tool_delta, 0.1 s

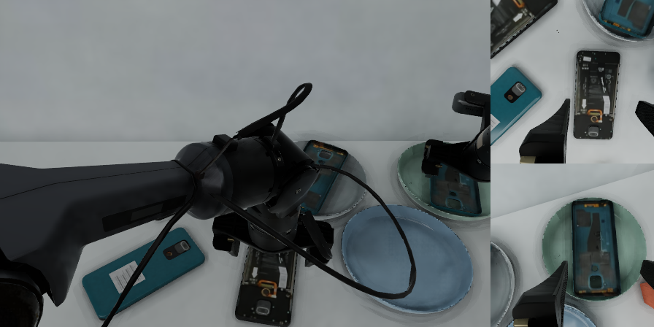R 346 461 456, 16 87 47, 95 -1 -30, 98. L 36 470 324, 5 97 25, 99 0 -17, 91. Camera 524, 0 69 72, 100 0 0

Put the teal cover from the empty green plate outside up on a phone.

R501498511502500500496 L500500500500500500501
